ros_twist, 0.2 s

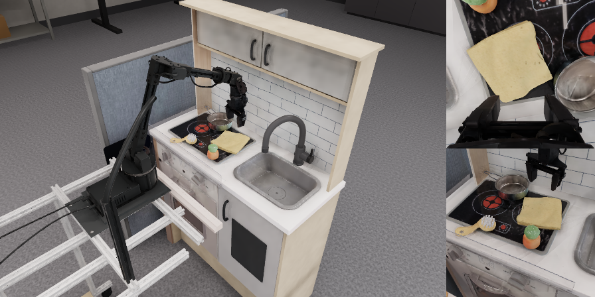R 378 -7 83, 4 1 -100, 16 99 2, 56. Camera -336 -745 727, 53 60 -60, 75 -66 0

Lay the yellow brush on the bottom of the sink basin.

twist: {linear: {x: -0.048, y: 0.034, z: 0.003}, angular: {x: -0.01, y: 0.09, z: -0.19}}
gripper: {position: 0.034}
